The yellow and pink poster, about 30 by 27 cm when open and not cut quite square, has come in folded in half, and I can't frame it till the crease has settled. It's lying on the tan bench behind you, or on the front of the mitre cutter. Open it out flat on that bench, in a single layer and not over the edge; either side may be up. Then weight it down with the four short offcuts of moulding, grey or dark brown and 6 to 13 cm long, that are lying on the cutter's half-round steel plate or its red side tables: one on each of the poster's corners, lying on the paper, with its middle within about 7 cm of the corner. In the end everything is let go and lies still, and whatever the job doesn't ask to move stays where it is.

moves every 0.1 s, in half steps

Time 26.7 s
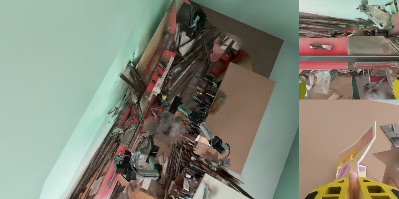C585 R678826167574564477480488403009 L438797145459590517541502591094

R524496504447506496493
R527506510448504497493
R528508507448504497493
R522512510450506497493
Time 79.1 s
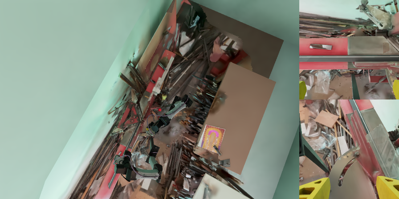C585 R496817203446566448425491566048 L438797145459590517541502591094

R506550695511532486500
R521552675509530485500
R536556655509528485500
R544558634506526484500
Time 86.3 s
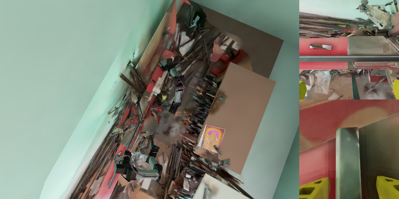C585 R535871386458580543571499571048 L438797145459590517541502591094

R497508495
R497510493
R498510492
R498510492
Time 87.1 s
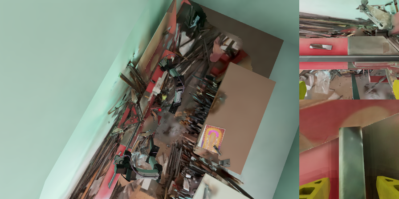C585 R535872385458580543571500570048 L438797145459590517541502591094

R504504498
hold
hold
hold
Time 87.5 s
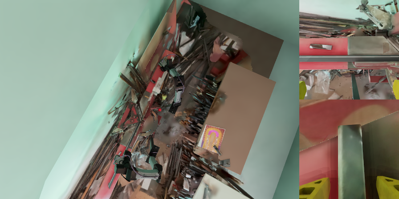C585 R535872385459580543572499570048 L438797145459590517541502591094

R500500500500498500460
R500500500501498502460
R500498500500498500471
R500500500500500500476
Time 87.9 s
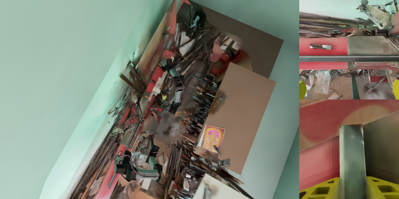C585 R535872385459580543572499570025 L438797145459590517541502591094

R500500500500500500476
R500500500500500500476
R500480500
R500464500
R500436500
R500410500
R501414502
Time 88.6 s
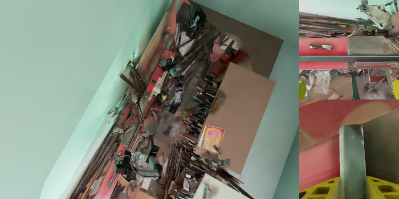C585 R535869384459582540572501570025 L438797145459590517541502591094

R500422509508500503490
R498442510508500503490
R499456507
R498458510505498502490
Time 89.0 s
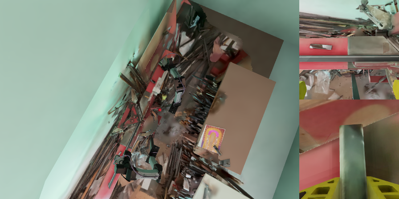C585 R535866383459582540572502570025 L438797145459590517541502591094

R497456512508498503490
R495456513508500503490
R495464509508498503490
R496480506
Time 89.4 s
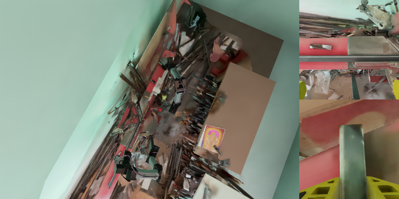C585 R535861385458580543571500570025 L438797145459590517541502591094

hold
R499506498
R499508498
R500506500
R500506500
R500506500
R500506500
R500506500
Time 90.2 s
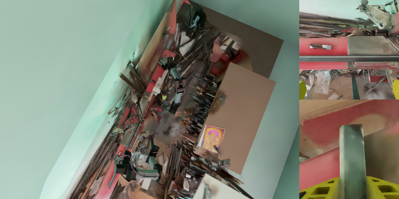C585 R534860385458580543571500571025 L438797145459590517541502591094

R500506500
R502506499
R502506499
R500506500
R500506500
R500506500
R500506500
R500506500
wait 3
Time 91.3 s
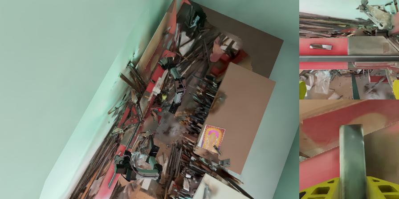C585 R534861385458580542571500571025 L438797145459590517541502591094

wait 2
R491496495
R470486483500494500490
R440470459500484500490
R401452429500474500490
R370428395500464500490
R356406359503456501490
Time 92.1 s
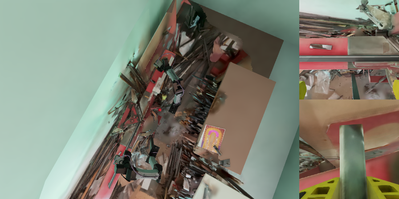C585 R517855375451580535559500581025 L438797145459590517541502591094

R357400323500452500490
R369406292497446499490
R387414264494442496490
R415422242493440494490
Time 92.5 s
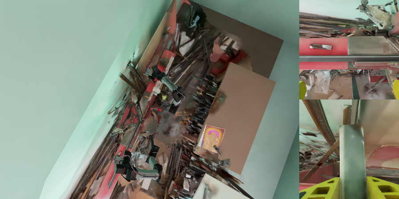C585 R491839344441578520529498596025 L438797145459590517541502591094

R446426228494438492490
R481434223494438492490
R518440232496438491490
R551452248495440489490
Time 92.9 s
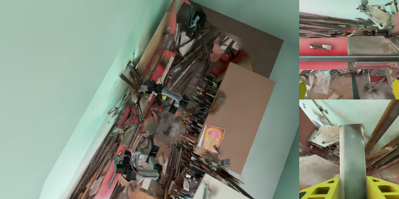C585 R483825298437577496490497599025 L438797145459590517541502591094

R581464269497442488490
R601476298497446488490
R614486327498450486490
R618492360500456487490
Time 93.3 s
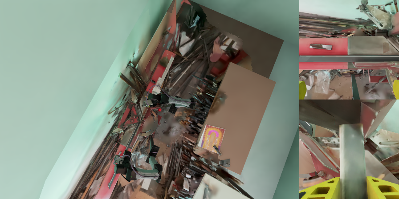C585 R494817264442577474457497590025 L438797145459590517541502591094

R614500388500462487490
R604506419501470488490
R586512447501478488490
R562514472502488490490
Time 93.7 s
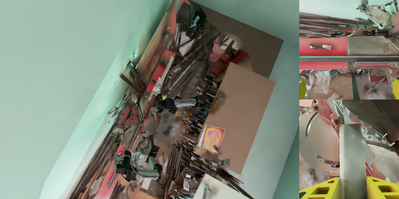C585 R507815249449578464440498580025 L438797145459590517541502591094

R542516490502496490490
R526516499503500492490
R519514502501502493490
R517514503502502495490
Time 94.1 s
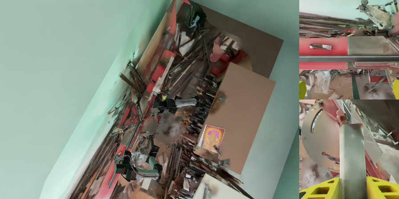C585 R509815248451579463438499579025 L438797145459590517541502591094

R517512503502502495490
R517512503502502495490
R514510502
R508506503
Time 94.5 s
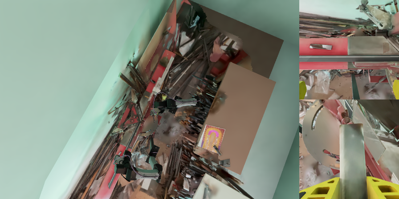C585 R511817248453580463438500579025 L438797145459590517541502591094

R503502503
hold
hold
R497500499
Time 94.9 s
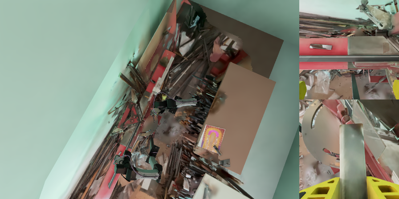C585 R511817248453581464439500579025 L438797145459590517541502591094

R496498491500498500490
R490496478500492500490
R485492463500486500490
R477488451499482503490
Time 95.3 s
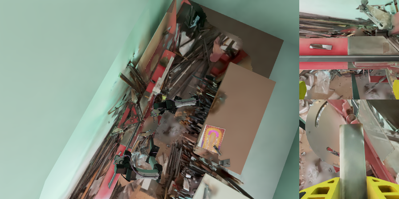C585 R512819245457582462435501576025 L438797145459590517541502591094

R471478436498478505490
R466472421498474510490
R464470402498470510490
R468472387498466510490
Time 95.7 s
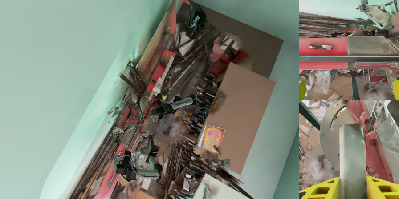C585 R510818231465583456423502564025 L438797145459590517541502591094

R474474371495464509490
R484478355495462509490
R499482340495458509490
R517486325493456510490
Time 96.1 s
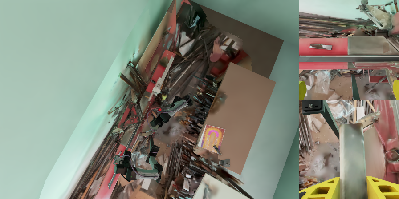C585 R511818207478583449410502543025 L438797145459590517541502591094

R538492313493454508490
R560498305493454508490
R586504298493452508490
R614510298490450507490
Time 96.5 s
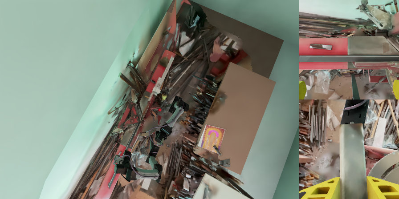C585 R526821176494583445401502513025 L438797145459590517541502591094

R644518302489450505490
R674526313489450505490
R702532326491448504490
R728540345490448502490
